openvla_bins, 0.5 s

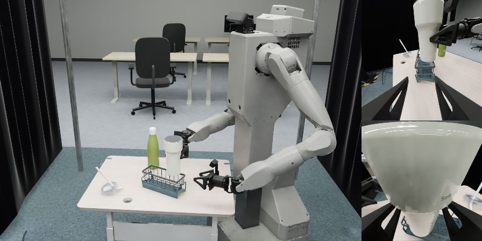R -38 186 1840, -31 43 -85, -95 -10 30, 80. L 89 285 1751, -85 -10 52, 52 -24 82, 58. Camera 1012, 0 -94 -34

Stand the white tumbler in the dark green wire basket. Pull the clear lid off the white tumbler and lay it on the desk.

128 131 124 128 128 128 109 130 129 128 136 126 128 165
